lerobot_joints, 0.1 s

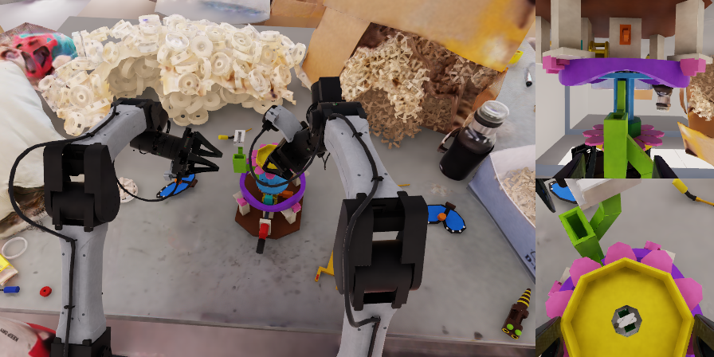R joints 10 116 105 -54 -34 -47, 455 -55 181, 25 61 -75, 91 -41 -2, 81. L joints 3 139 119 -78 70 -81, 457 95 141, 0 -94 -34, 100 0 -1, 41. Camera -48 -95 761, 60 7 -80, 12 -99 0
{"right_j1.pos": 10.2, "right_j2.pos": 115.9, "right_j3.pos": 104.8, "right_j4.pos": -53.6, "right_j5.pos": -33.8, "right_j6.pos": -47.3, "right_grip.pos": 82, "left_j1.pos": 2.9, "left_j2.pos": 138.6, "left_j3.pos": 118.5, "left_j4.pos": -78.4, "left_j5.pos": 70.3, "left_j6.pos": -81.2, "left_grip.pos": 42}

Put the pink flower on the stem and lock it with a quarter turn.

{"right_j1.pos": 11.0, "right_j2.pos": 115.2, "right_j3.pos": 104.4, "right_j4.pos": -53.1, "right_j5.pos": -31.6, "right_j6.pos": -46.2, "right_grip.pos": 71, "left_j1.pos": 2.9, "left_j2.pos": 138.6, "left_j3.pos": 118.5, "left_j4.pos": -78.4, "left_j5.pos": 70.3, "left_j6.pos": -81.2, "left_grip.pos": 43}
